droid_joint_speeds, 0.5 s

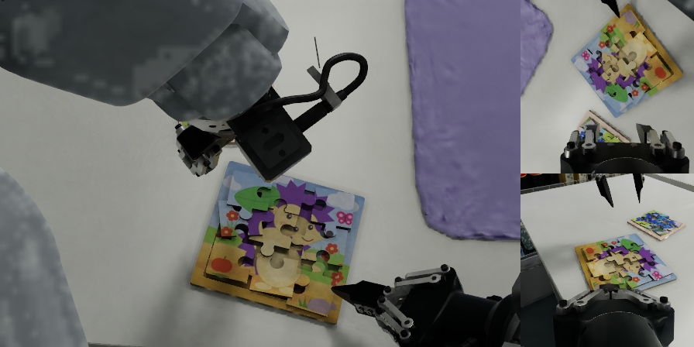R joints -46 37 -27 124 43 -30 8, 373 5 33, 49 65 -58, 80 -60 0, 0. L joints -70 -74 128 -109 -27 6 19, 497 106 92, 32 -12 -94, -52 80 -28, 53. Camera 6 195 851, 52 -13 -85, -7 -99 11

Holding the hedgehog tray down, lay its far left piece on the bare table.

[0.10, -0.04, -0.12, 0.00, 0.07, 0.05, 0.06, 1.00, 0.13, -0.05, -0.10, 0.32, 0.48, -0.61, 0.24, 0.42]
